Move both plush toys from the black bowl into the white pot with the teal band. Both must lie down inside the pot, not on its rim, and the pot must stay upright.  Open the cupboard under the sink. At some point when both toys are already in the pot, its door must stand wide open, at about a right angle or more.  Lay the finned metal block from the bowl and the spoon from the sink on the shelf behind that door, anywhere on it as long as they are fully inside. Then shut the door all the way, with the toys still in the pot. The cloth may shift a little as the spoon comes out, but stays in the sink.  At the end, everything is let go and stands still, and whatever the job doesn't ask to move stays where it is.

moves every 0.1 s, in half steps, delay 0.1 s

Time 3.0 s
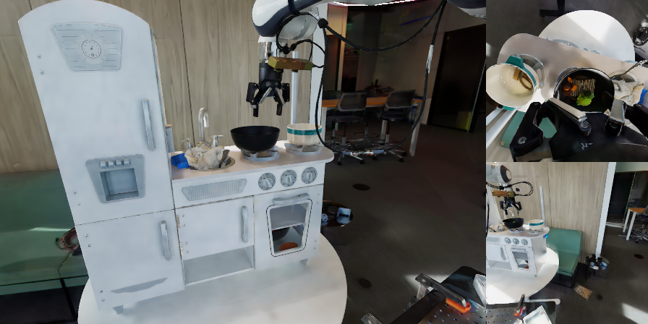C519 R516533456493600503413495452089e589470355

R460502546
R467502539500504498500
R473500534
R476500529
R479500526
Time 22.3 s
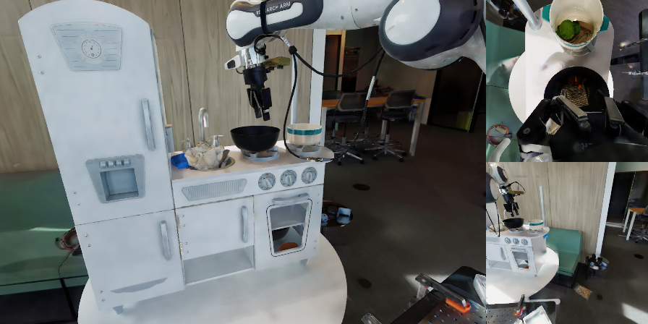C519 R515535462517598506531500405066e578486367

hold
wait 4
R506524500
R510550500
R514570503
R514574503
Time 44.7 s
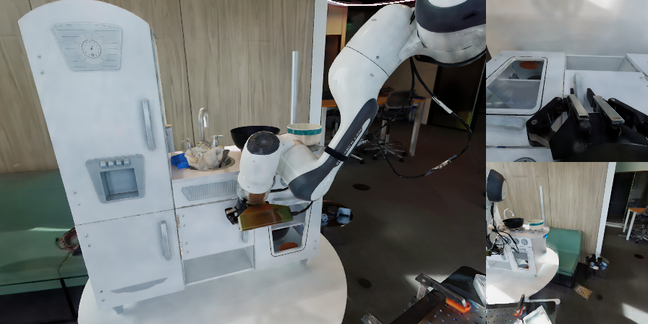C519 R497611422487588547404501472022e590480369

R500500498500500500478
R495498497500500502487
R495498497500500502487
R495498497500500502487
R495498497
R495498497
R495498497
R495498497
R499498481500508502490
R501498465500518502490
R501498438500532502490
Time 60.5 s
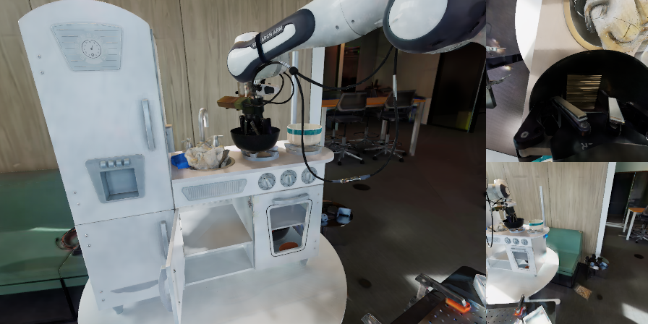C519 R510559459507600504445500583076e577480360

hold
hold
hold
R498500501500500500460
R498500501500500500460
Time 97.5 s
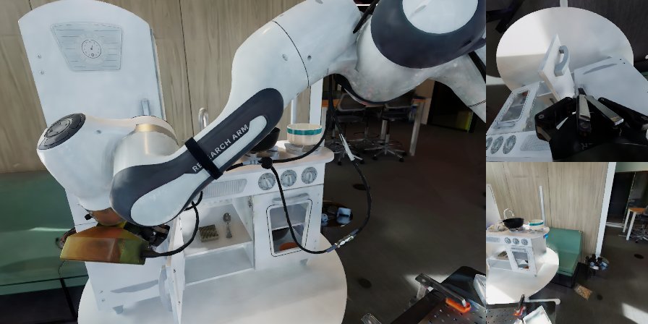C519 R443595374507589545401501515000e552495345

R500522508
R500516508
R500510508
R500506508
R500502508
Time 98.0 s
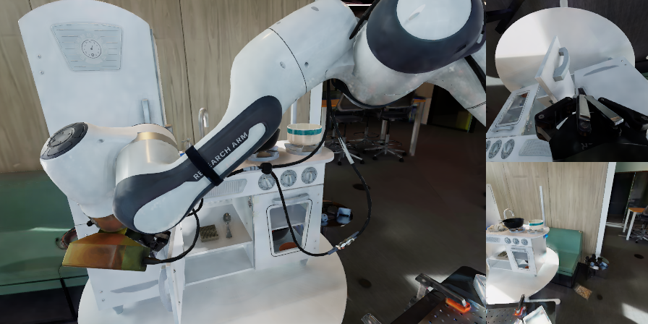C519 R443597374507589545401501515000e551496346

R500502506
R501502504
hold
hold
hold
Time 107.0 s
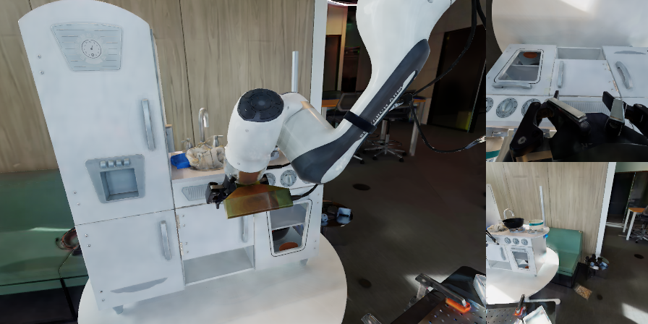C519 R490581400484579559404501473089e591462334

hold
hold
hold
hold
hold
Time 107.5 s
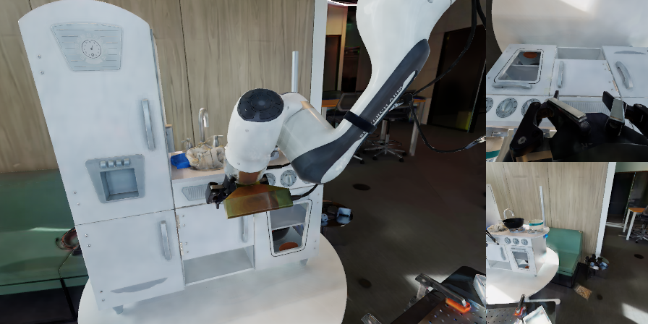C519 R490581400484579559404501473089e591462334

done
